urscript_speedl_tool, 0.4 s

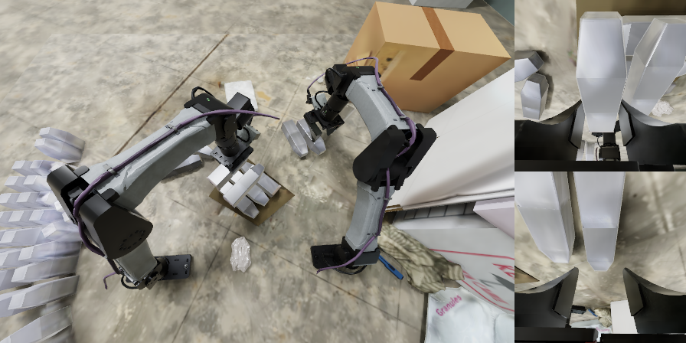R 282 528 375, -4 100 8, 90 0 45, 72. L -87 492 212, 7 99 7, 76 -1 -65, 49. Camera 613, 3 93 37, 100 -3 0

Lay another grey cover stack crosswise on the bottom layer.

speedl(in_tool([0.037, 0.011, 0.026, -0.01, 0.13, -0.02]), a=5) # right
rq_move(43) # right
speedl(in_tool([-0.018, 0.011, 0.042, 0.00, 0.00, 0.00]), a=5) # left
rq_move(153) # left
